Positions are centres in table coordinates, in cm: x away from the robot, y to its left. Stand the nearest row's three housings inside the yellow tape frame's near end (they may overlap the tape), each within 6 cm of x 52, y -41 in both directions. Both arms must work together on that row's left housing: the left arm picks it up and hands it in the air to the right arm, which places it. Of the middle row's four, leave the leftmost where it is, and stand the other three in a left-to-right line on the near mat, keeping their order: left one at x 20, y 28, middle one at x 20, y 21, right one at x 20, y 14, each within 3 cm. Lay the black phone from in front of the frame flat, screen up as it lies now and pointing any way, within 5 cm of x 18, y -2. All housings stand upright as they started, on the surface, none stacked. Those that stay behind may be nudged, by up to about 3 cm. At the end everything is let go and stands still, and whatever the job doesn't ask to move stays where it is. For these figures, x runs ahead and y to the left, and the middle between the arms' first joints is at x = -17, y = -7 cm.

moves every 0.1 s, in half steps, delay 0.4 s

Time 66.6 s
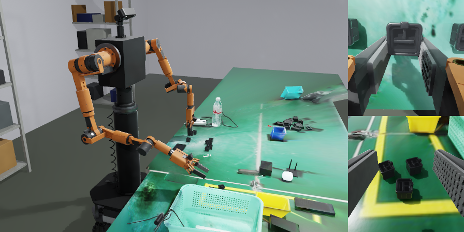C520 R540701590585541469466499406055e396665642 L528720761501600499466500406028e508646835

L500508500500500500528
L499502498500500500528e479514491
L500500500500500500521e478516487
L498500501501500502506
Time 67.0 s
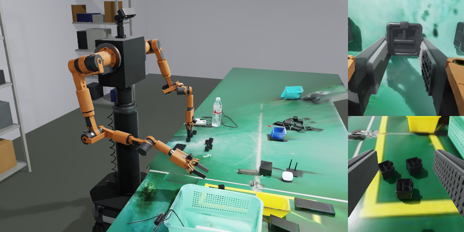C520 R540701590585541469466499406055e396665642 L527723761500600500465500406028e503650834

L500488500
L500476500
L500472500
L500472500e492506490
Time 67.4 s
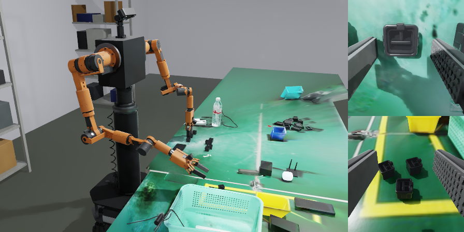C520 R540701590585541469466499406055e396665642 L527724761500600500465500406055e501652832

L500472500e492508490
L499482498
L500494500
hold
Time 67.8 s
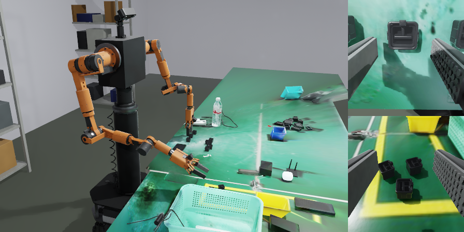C520 R540701590585541469466499406055e396665642 L527719761500600500465500406055e502651832

hold
hold
L504468499e511496494
L507410495e534484481
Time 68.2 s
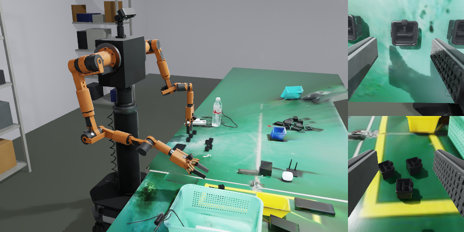C520 R540701590585541469466499406055e396665642 L527716761500600500465500406055e502651831

L509402497e537480480
L508454499e518490491
L502490499
hold
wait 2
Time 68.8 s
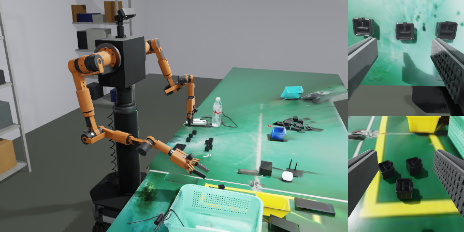C520 R540701590585541469466499406055e396665642 L529701760500600500466500406055e507649828

hold
hold
hold
hold
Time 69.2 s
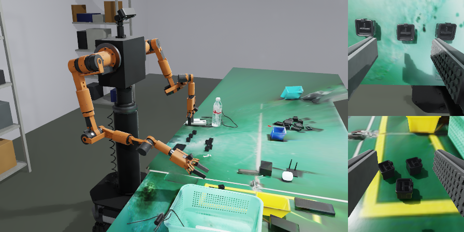C520 R540701590585541469466499406055e396665642 L529701761500600500466500406055e507649827

hold
hold
hold
hold
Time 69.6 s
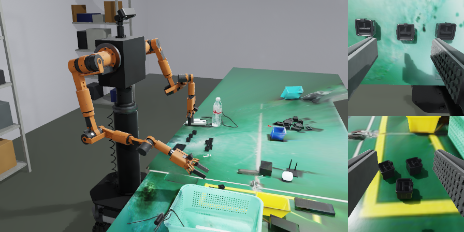C520 R540701590585541469466499406055e396665642 L529701761500600500466500406055e507649827

hold
hold
hold
hold
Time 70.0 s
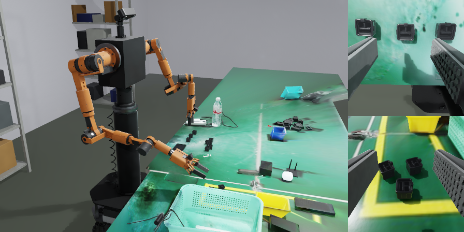C520 R540701590585541469466499406055e396665642 L529701761500600500466500406055e507649827

done
